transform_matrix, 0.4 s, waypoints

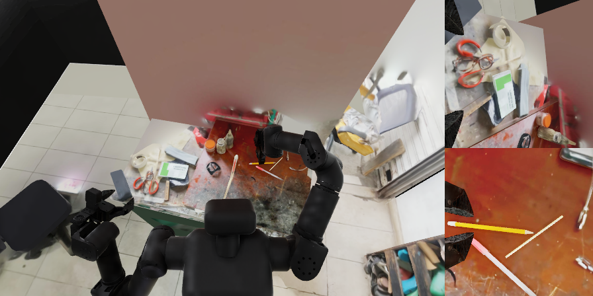R 510 -172 38, 1 2 -100, -99 -16 -1, 24. L 273 450 161, 76 -29 -58, -36 -93 -2, 95. Camera -115 3 1165, 53 2 -85, 1 -100 -2
right matrix: 0.163 -0.987 0.007 0.510 -0.986 -0.163 0.025 -0.172 -0.023 -0.011 -1.000 0.038; gripper: 0.024
left matrix: 0.538 -0.362 0.761 0.273 -0.222 -0.932 -0.286 0.450 0.813 -0.016 -0.582 0.161; gripper: 0.095

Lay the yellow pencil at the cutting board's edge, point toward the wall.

right matrix: 0.042 -0.999 0.006 0.509 -0.999 -0.042 0.003 -0.200 -0.003 -0.006 -1.000 0.036; gripper: 0.023
